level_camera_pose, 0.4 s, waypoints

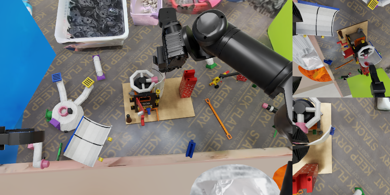R 71 665 425, -3 96 27, 99 0 12, 5. L -274 583 162, 75 61 25, 66 -70 -27, 94. Camera 873, 0 91 42, 100 0 0
R518666356497596527599500512005 L432646290575561525566430473094

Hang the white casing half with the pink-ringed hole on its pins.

R518669356497596526599500511000 L431646290574562526567430474094
